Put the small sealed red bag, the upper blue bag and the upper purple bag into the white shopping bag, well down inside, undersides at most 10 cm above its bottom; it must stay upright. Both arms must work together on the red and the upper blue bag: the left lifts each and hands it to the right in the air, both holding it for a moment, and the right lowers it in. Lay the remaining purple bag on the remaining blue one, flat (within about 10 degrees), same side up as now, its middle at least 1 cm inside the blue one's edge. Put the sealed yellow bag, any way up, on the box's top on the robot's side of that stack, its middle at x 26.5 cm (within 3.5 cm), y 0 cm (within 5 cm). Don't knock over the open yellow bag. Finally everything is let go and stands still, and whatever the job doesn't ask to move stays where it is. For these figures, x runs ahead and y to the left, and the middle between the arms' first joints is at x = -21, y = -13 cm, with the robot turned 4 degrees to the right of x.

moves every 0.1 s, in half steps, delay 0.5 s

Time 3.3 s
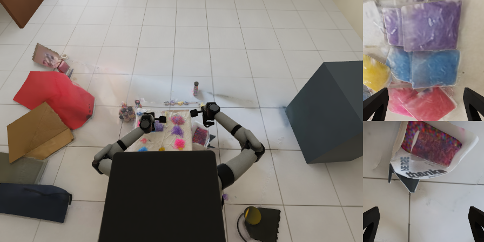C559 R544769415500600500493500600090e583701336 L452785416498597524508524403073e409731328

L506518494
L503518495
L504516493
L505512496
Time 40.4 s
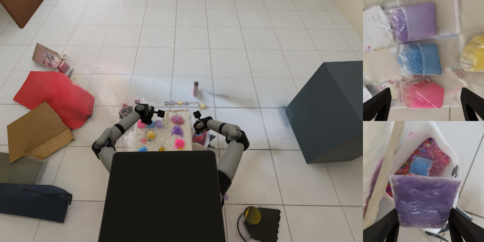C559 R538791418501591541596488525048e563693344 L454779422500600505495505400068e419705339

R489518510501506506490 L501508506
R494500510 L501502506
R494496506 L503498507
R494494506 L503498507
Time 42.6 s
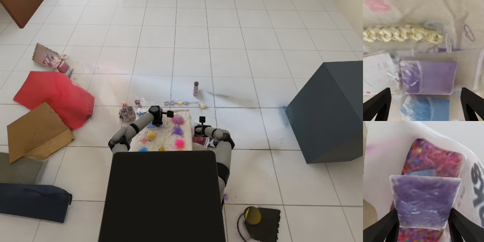C559 R539821422500591541600501497048e554714350 L463793425499600503506503400068e430715346

R493514496 L504504500
R499506497 L504502500
R500504496 L506500499
R503504495 L506500499
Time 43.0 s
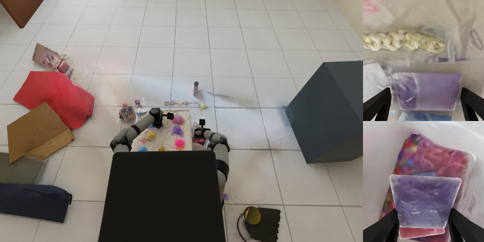C559 R541833422502591541600500496048e552724350 L464798425499600503506503400068e431718346

R505504496 L504500500
R503504495
R502504497
hold
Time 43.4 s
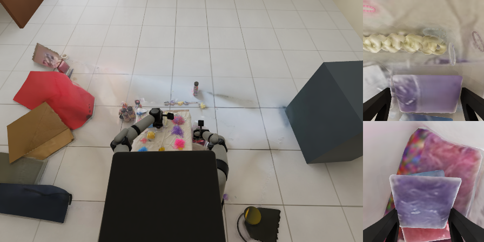C559 R539835422501591541600501497048e550726350 L464798425499600503506503400068e431718346

hold
hold
hold
hold
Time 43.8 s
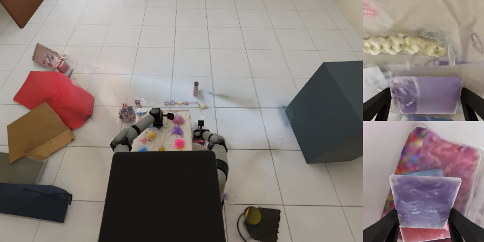C559 R539835422501591541600500497048e550726350 L464798425499600503505503400068e431718346

R500500500500500500518 L500502500500500500475
R500500500500500500518 L500502500500500500475
R500500500500500500514 L500502500500500500486
L498502499500500500492
R500488500 L498502499500500500492
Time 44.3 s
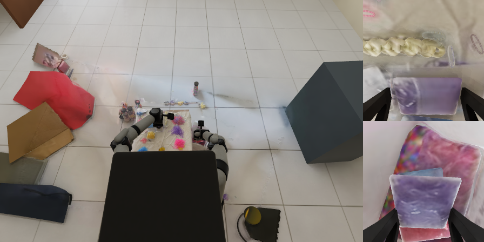C559 R540835422501591540600500498048e550726350 L464798425499600503505503400068e431718346

R500478500 L498502499500500500491
R496452502 L500490500
R507432504 L500478500
R513412501501496494500 L488456500
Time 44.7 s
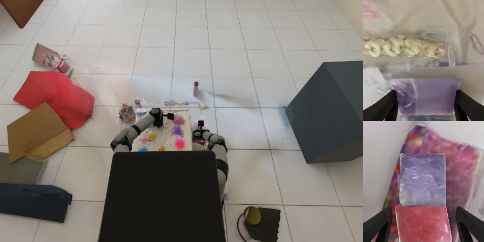C559 R540835422501591540600500498064e550726350 L464798425500600503505503400052e431718346

R514404497501490491500 L475440499
R510398495500486488500 L444454498
R509396494502484489500 L428480491
R504394493502482489500 L435506488
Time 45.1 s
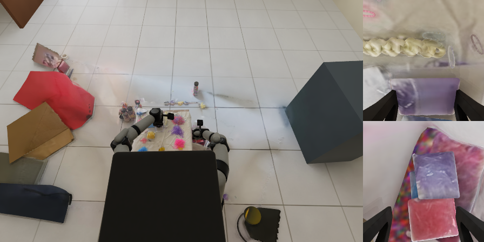C559 R536828422498592540600502499064e553720350 L465798425500600503504503400052e430717346

R507396493502484489500 L449516487
R509404494502484489500 L478522491
R509412494502486489500 L493522493
R509436494501490491500 L499516497
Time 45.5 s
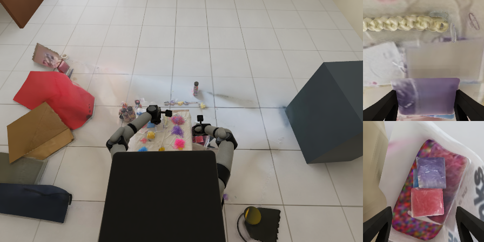C559 R537813420499592540600498508064e557707349 L459790426500600506504506400052e427714345

R506458494501494494500 L502508501
R506484494 L502500504
R507498493 L501498503
R508502495
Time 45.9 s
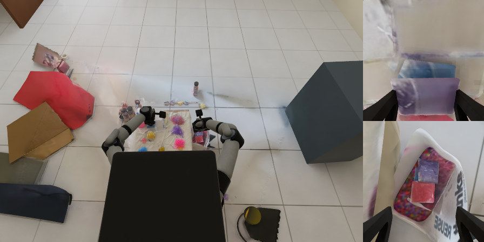C559 R536793419499592540598492520064e560692345 L451793424500600503505503400052e423714342

R506502494
R505502496
R505502496 L501496503
R502500497
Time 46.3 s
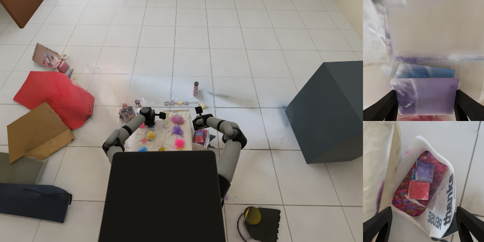C559 R537786418500591541597490523064e560686343 L451795424500600502505502400052e423715343

hold
hold
hold
hold
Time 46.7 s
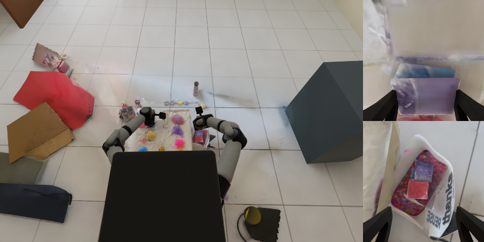C559 R537786418501591541597489523064e560686343 L451795424500600502505502400052e423715343

L500500500500500500521
L500498500500500500521
L500498500500500500515
hold
L498486499
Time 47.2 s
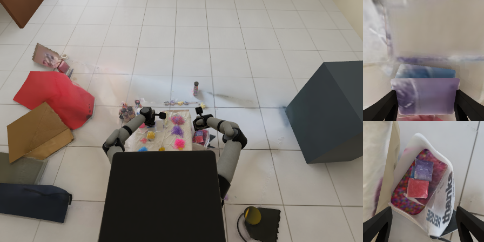C559 R537786418501591541597489523064e560686342 L451795424500600503505503400052e423715343

L500472500
L501442498
L498420496
L493418493
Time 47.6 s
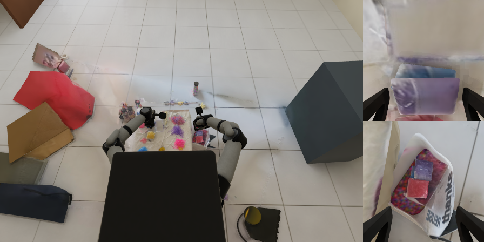C559 R537786418501591541597489523064e560686342 L451795424500600503505503400072e423715343

L494424491
L496450488
L496464491
L497486489
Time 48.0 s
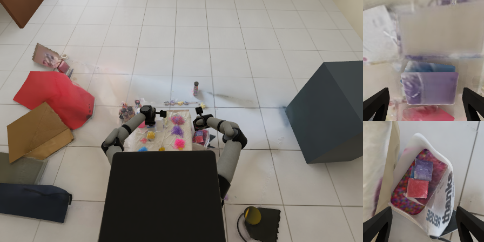C559 R537786418501591541597489523064e560686342 L452788425500600505504505400072e423712342

L497496489
L497500489
L497500489
L497500489
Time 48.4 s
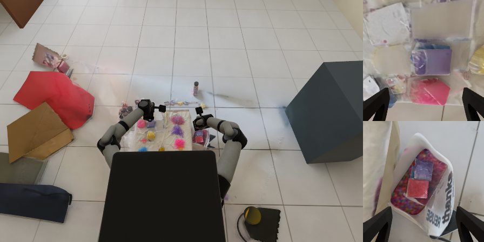C559 R537786418501591541597489523064e560686342 L452775426500600506504506400072e421705341

L497500489
L497500493
L500500496
hold
hold
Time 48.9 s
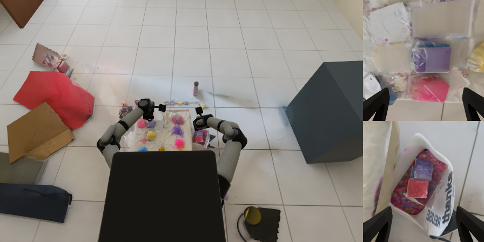C559 R537786418501591541597489523064e560686342 L452774425500600504504504400072e421704341

hold
hold
hold
hold
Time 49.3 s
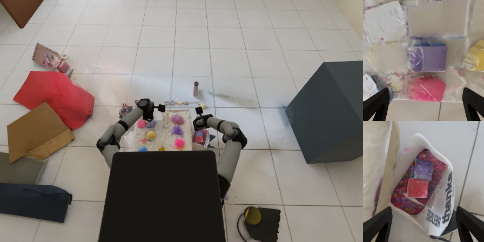C559 R537786418501591541597489523064e560686342 L451774425500600503504503400072e421704341

hold
hold
hold
hold
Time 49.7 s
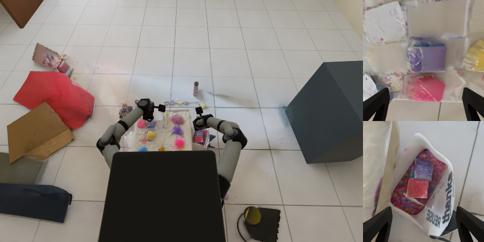C559 R537786418501591541597489523064e560686342 L451774425500600503504503400072e421704341

hold
hold
hold
hold
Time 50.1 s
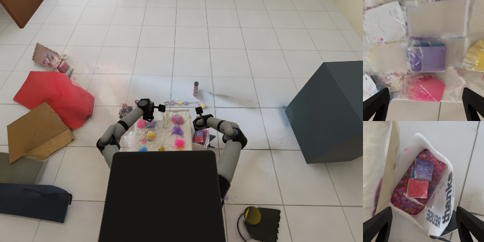C559 R537786418501591541597489523064e560686342 L451774425500600503504503400072e421704341

done
